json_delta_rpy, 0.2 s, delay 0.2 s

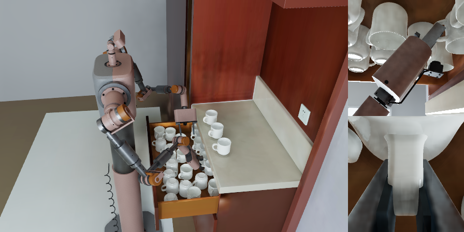R 488 -163 60, 57 -1 -82, -4 -100 -1, 9. L 424 19 210, -1 -68 -73, 100 2 -3, 78. Camera 111 -1554 1440, 12 82 -56, 99 -14 0

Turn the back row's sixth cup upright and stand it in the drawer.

{"right": {"position": {"x": 1.1, "y": 1.4, "z": -0.6}, "rotation": {"roll": -0.3, "pitch": 0.5, "yaw": 0.8}, "grip": 0.00}}
